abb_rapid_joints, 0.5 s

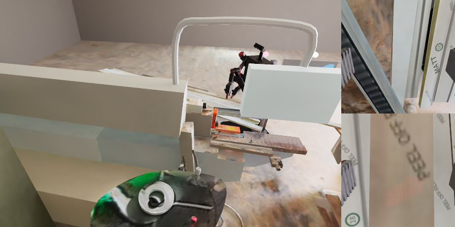R joints 139 -125 -142 -71 0 132 105, 241 -11 194, 25 -28 -93, -75 -66 -1, 70. L joints -143 -93 142 -100 -51 128 -34, 398 183 317, 0 0 -100, -66 -75 0, 70. Camera 1347 2086 1412, -13 -83 -55, -99 16 0
T_ROB_R: MoveAbsJ [139.2,-125.1,-142.2,-71.2,0.5,131.6,105.1], vmax, fine, tool0;
T_ROB_R: g_MoveTo 69.9;
T_ROB_L: MoveAbsJ [-143.4,-92.6,141.7,-100.3,-51.1,127.9,-34.1], vmax, fine, tool0;
T_ROB_L: g_MoveTo 70.0;

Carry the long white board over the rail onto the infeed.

T_ROB_R: MoveAbsJ [139.8,-125.3,-141.7,-71.7,0.7,132.6,104.7], vmax, fine, tool0;
T_ROB_R: g_MoveTo 70.0;
